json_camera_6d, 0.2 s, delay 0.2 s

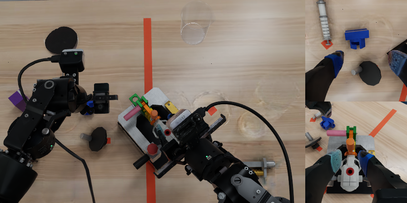R 24 41 696, -55 -48 68, 76 -62 18, 24. L -147 -1 771, 6 4 100, 100 -4 -6, 61. Camera 816, 0 -30 -95
{"right": {"position": [0.024, 0.041, 0.696], "rotation": [-0.333, -0.617, -0.713, 0.762, -0.621, 0.181], "gripper": 0.024}, "left": {"position": [-0.147, -0.001, 0.771], "rotation": [-0.039, -0.998, 0.043, 0.998, -0.041, -0.055], "gripper": 0.061}}

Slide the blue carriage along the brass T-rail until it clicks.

{"right": {"position": [0.024, 0.041, 0.696], "rotation": [-0.333, -0.616, -0.714, 0.762, -0.621, 0.181], "gripper": 0.025}, "left": {"position": [-0.154, -0.001, 0.786], "rotation": [-0.104, -0.994, 0.042, 0.994, -0.104, 0.015], "gripper": 0.062}}
